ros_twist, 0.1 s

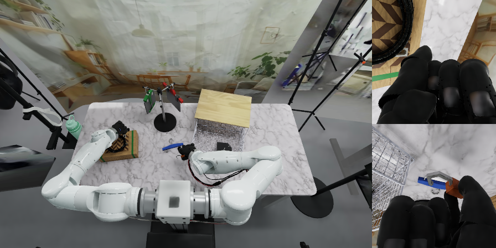R 339 -8 124, -15 56 -82, -99 -12 10, 12, tips 7 -131 190, 20 -143 182, 11 -119 113, 15 -111 103, 21 -115 96. L 492 401 140, 15 34 -93, 91 -42 0, 0, tips -7 155 189, -11 145 191, -11 118 119, -7 115 105, 2 117 92. Camera -141 -50 1289, 52 2 -85, 2 -100 -1

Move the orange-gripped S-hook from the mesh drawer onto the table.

right_twist: {linear: {x: -0.010, y: 0.089, z: -0.120}, angular: {x: 0.00, y: 0.00, z: 0.00}}
right_gripper: {position: 0.000}
right_thumb: {thumb_x: 0.000, thumb_y: 0.000, thumb_z: 0.000}
right_index: {index_x: 0.000, index_y: 0.000, index_z: 0.000}
right_middle: {middle_x: 0.000, middle_y: 0.000, middle_z: 0.000}
right_ring: {ring_x: 0.000, ring_y: 0.000, ring_z: 0.000}
right_little: {little_x: 0.000, little_y: 0.000, little_z: 0.000}
left_twist: {linear: {x: -0.004, y: -0.003, z: -0.006}, angular: {x: 0.00, y: 0.00, z: 0.00}}
left_gripper: {position: 0.000}
left_thumb: {thumb_x: 0.000, thumb_y: 0.000, thumb_z: 0.000}
left_index: {index_x: 0.000, index_y: 0.000, index_z: 0.000}
left_middle: {middle_x: 0.000, middle_y: 0.000, middle_z: 0.000}
left_ring: {ring_x: 0.000, ring_y: 0.000, ring_z: 0.000}
left_little: {little_x: 0.000, little_y: 0.000, little_z: 0.000}
